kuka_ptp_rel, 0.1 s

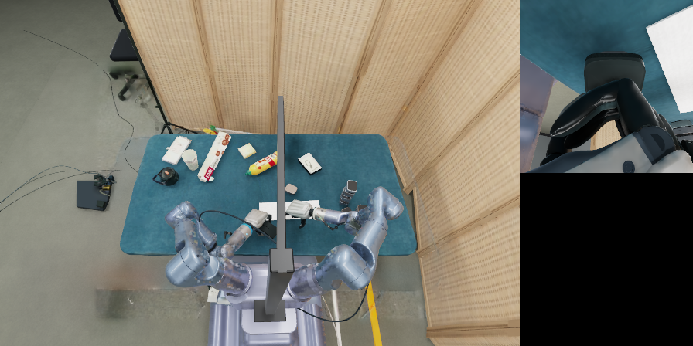R joints 52 -78 -9 -84 -103 48 12, 299 -110 68, -48 24 -84, 44 90 0, 70, tips -26 87 121, -39 145 132, -35 80 77, -48 80 63, -63 77 56. L joints -57 -107 4 -107 37 79 39, 268 15 62, -28 -52 -80, 89 -46 -1, 46, tips 13 97 109, 33 139 133, 34 76 83, 44 79 65, 61 78 58. Camera -173 17 1266, 52 3 -85, 4 -100 -1

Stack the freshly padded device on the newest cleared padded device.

R: PTP_REL {A1 -0.11, A2 -0.43, A3 2.25, A4 -3.31, A5 4.51, A6 -2.55, A7 -7.01}
R: GRIP(76.4)
L: PTP_REL {A1 1.17, A2 2.83, A3 2.48, A4 -0.54, A5 2.84, A6 -1.02, A7 -2.02}
L: GRIP(29.1)
